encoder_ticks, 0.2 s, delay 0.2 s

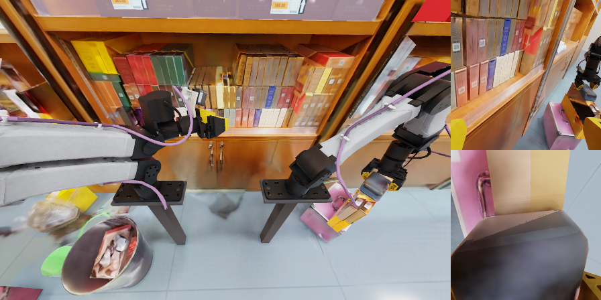R joints -74 137 86 -36 12 -17, 86 -648 414, -18 -11 -98, -82 -54 21, 62. L joints -38 35 2 29 22 -12, 172 14 673, 49 -87 -7, -84 -49 23, 85. Camera -252 5 928, 73 -3 -69, -2 -100 1
1211,3610,3026,1642,2179,1851,62,1610,2445,2067,2378,2294,1913,85

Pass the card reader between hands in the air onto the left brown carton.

1212,3613,3028,1638,2178,1852,90,1610,2445,2067,2378,2294,1913,86
